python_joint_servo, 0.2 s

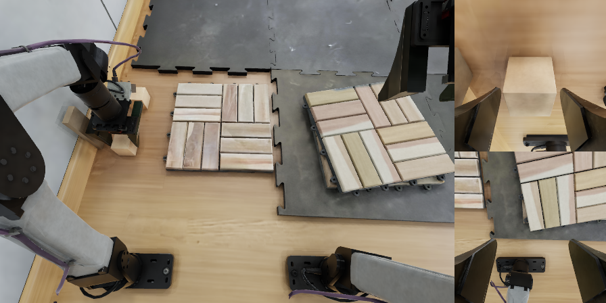R joints -11 84 109 -88 -5 -10, 267 -272 309, 46 0 -89, 0 -100 0, 87. L joints 11 112 78 -56 0 12, 316 299 38, 0 0 -100, -3 -100 0, 71. Camera 58 3 560, 40 1 -92, 1 -100 -1
right.servo_j([-0.188, 1.471, 1.908, -1.534, -0.089, -0.167])
right.gripper.move(0.087)
left.servo_j([0.187, 1.951, 1.369, -0.981, -0.005, 0.214])
left.gripper.move(0.071)

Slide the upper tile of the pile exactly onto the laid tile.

right.servo_j([-0.289, 1.476, 1.819, -1.444, -0.098, -0.125])
left.servo_j([0.174, 1.896, 1.447, -1.104, -0.007, 0.206])
left.gripper.move(0.072)
